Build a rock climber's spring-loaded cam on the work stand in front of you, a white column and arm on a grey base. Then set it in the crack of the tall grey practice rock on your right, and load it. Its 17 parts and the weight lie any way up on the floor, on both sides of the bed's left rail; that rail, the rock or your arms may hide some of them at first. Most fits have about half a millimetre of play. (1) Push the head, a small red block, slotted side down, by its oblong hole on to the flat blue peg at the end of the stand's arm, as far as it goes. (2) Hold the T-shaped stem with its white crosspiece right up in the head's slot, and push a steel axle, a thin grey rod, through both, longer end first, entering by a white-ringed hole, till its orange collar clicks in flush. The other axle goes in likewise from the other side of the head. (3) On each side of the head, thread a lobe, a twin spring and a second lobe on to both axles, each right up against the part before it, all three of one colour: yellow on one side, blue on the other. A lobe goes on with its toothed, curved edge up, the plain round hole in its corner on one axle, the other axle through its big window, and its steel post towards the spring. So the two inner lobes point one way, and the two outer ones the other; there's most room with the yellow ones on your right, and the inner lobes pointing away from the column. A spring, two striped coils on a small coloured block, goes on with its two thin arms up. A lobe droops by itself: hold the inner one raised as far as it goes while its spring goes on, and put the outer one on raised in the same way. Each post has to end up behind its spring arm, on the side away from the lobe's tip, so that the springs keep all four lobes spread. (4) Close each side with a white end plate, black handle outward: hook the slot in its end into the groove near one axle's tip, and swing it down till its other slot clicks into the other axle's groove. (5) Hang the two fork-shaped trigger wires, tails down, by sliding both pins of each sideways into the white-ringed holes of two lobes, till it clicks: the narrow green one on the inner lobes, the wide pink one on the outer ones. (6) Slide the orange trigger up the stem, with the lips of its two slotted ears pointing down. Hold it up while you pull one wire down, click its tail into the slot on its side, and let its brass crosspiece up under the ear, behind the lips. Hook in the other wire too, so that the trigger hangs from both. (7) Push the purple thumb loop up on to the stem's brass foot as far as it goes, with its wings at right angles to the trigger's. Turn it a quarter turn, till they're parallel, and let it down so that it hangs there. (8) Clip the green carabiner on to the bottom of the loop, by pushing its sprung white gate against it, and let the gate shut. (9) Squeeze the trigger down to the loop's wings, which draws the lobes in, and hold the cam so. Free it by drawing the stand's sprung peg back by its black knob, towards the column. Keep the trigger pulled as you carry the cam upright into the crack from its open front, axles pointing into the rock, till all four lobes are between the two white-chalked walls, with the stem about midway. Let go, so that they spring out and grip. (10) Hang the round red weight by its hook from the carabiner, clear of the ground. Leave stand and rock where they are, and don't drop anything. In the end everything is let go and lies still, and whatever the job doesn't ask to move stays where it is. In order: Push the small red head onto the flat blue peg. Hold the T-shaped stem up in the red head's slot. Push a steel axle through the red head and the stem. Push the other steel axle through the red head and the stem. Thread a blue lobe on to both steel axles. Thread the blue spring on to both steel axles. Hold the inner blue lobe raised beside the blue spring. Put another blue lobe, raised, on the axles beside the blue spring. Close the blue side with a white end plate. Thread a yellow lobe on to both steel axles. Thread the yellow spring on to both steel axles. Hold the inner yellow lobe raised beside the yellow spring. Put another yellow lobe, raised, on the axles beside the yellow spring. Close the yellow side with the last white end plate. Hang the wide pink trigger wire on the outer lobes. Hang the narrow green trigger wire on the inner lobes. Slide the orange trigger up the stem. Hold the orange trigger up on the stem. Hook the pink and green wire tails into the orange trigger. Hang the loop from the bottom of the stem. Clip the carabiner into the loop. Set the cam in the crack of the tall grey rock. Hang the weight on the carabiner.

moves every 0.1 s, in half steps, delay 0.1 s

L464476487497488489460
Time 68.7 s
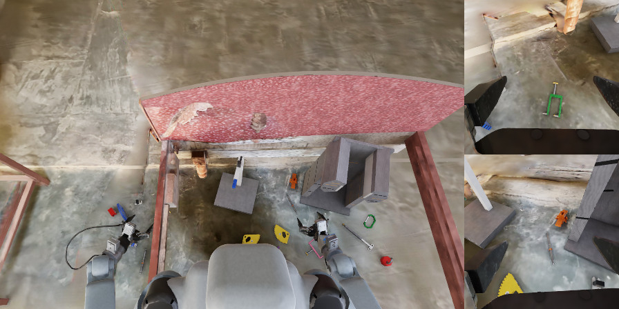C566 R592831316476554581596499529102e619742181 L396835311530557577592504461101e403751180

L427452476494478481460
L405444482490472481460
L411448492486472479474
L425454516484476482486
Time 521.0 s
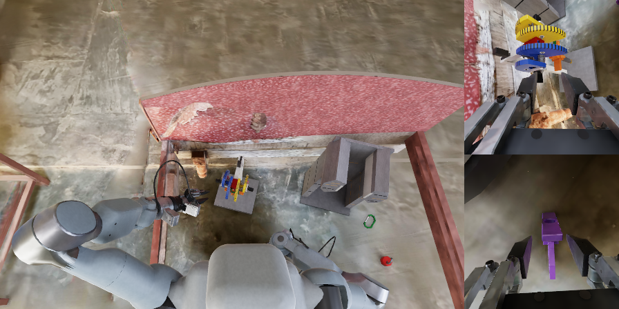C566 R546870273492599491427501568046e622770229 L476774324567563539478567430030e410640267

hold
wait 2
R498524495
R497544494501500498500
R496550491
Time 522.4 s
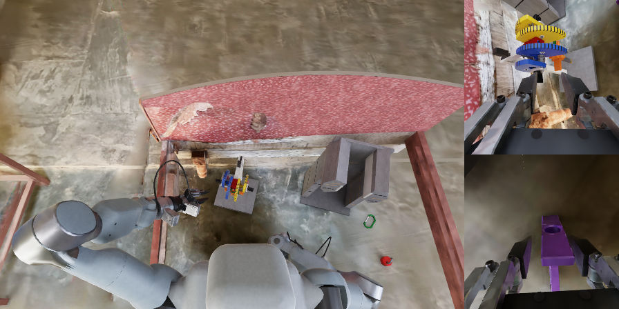C566 R546881272494599492427501568046e619773231 L476774324567563539478567430030e410640267

R497516501
R498512499
R499506502
hold
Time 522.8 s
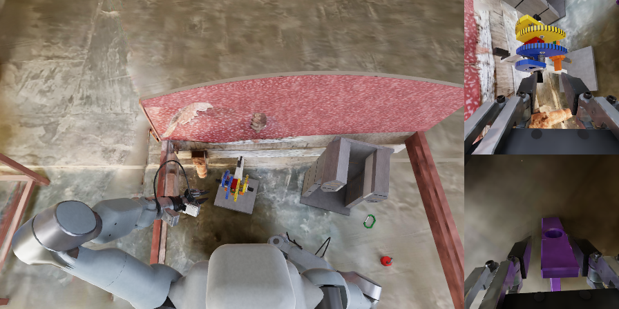C566 R545884272494599492427501568046e618774231 L476774324567563539478567430030e410640267

hold
hold
R497502501500500500460
R499502502501500498460
R500500500501500498465
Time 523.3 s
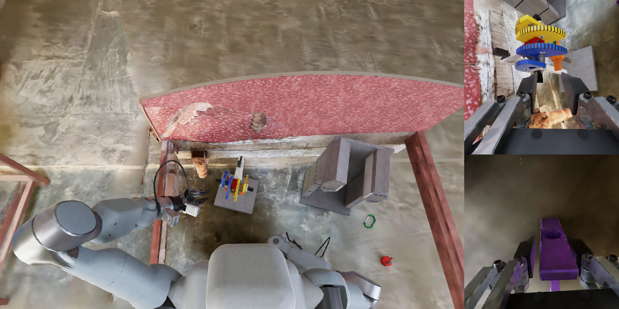C566 R545884272494600492427501568029e618774231 L476774324567563539478567430030e410640267

R501500498500500500479
R501500498500500500479
R500500500500500500479
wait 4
R499482502
R498462504499500502490
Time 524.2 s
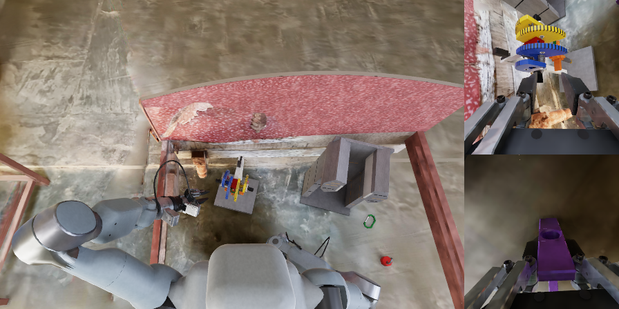C566 R545884272494600493427501568022e618774231 L476774324567563539478567430030e410640267

R491456513501498507490
R487460525503498511490
R478468536503496515490
R471474546504492518490
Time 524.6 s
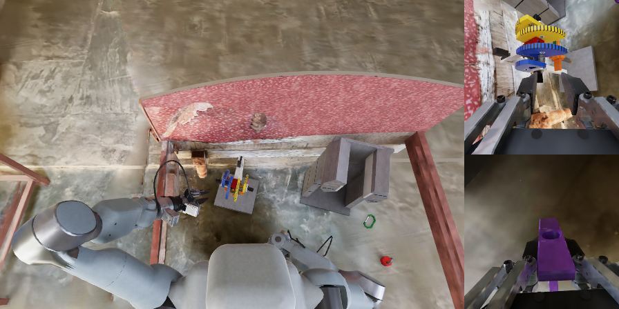C566 R543876274489599492426497567022e621772232 L476774324567563539478567430030e410640267

R464478558505492523490
R459478562504492527490
R480488546502494517490
R478488549503494520490
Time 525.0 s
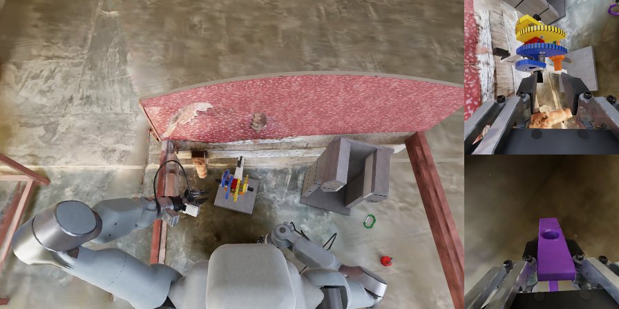C566 R535872283473596492423483562022e622771235 L476774324567563539478567430030e410640267

R465484552501492528490
R478486554503494520490
R478486554500496521490
R460480553498494529490
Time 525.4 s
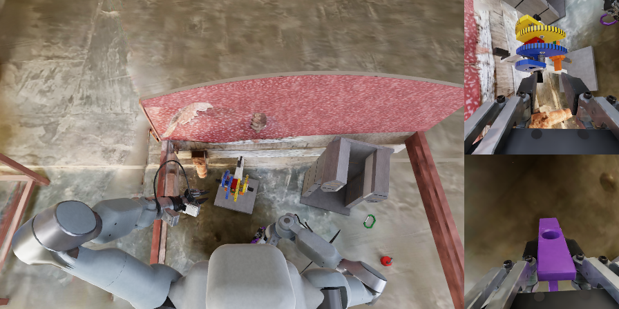C566 R530869291460591492423472558022e622771239 L476774324567563539478567430030e410640267

R475484550500496521490
R478482549499496522490
R465474552496494532490
R480482546498498520490
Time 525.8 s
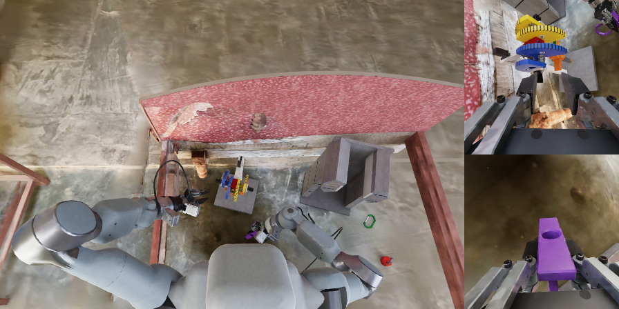C566 R522864299442580486428457554022e619773244 L476774324567563539478567430030e410640267

R485480544497502521490
R471466541492500532490e494496545
R474460552491504534490e497492551
R481460547490506531490
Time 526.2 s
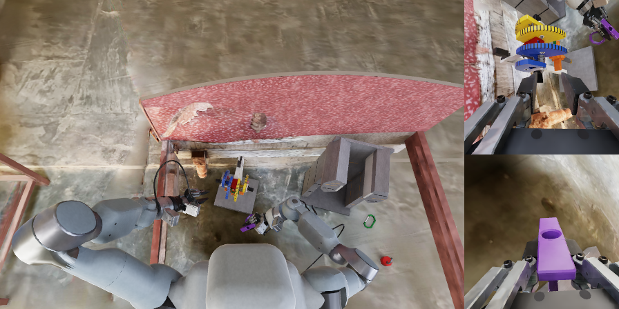C566 R516858307427566483438445556022e618772252 L476774324567563539478567430030e410640267

R486460529487512532490
R495460522485516528490e550404609
R511468508484516521490
R511470501483518518490
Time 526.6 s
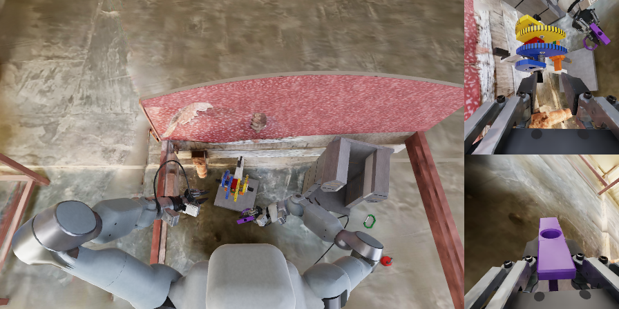C566 R512848314411545487459438567022e623763265 L476774324567563539478567430030e410640267

R506472497483524518490
R505472496484526516490
R499474497483530514490
R496476498483532514490
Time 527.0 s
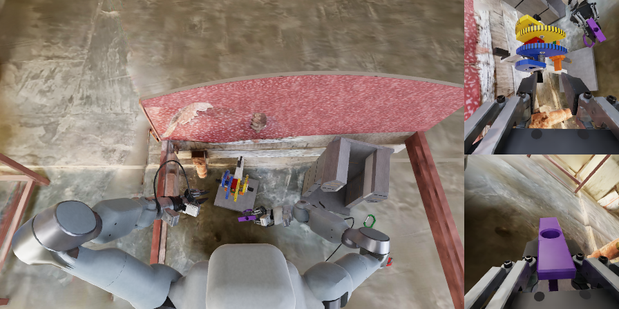C566 R514842315405533499480443580022e628756267 L476774324567563539478567430030e410640267

R492478502486532513490
R491486504485532510490
R487490511485534510490
R483494514486536508490
